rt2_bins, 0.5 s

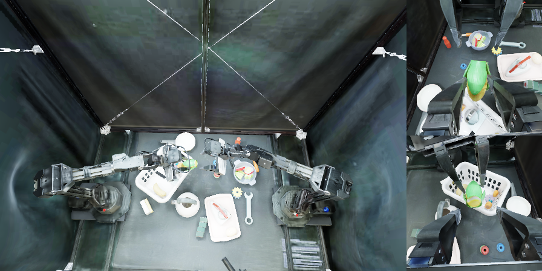R 132 0 295, 2 82 -57, 100 -3 0, 60. L 124 67 278, 21 -80 -57, -98 -21 -8, 33. Camera -228 1 1248, 45 0 -89, 2 -100 1

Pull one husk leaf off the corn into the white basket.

0 123 139 120 135 128 130 0 129 128 128 128 127 128 255
